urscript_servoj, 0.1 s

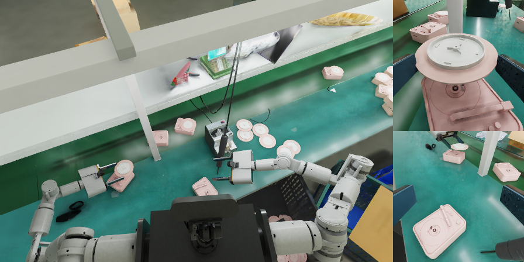R joints -37 44 15 -107 105 28 -48, 364 -95 207, 17 90 -41, 98 -18 1, 94. L joints -84 -48 88 -88 -113 63 87, 443 428 92, 47 -81 -34, -87 -50 0, 88. Camera -103 21 1254, 56 -3 -83, -7 -100 -1
servoj([-0.6390, 0.7658, 0.2663, -1.8720, 1.8410, 0.4913, -0.8439]) # right
rq_move(1) # right
servoj([-1.4709, -0.8302, 1.5305, -1.5296, -1.9765, 1.0966, 1.5105]) # left
rq_move(15) # left

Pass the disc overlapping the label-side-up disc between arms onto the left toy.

rq_move(0) # right
servoj([-1.4781, -0.8363, 1.5360, -1.5134, -1.9751, 1.1031, 1.5244]) # left
rq_move(31) # left
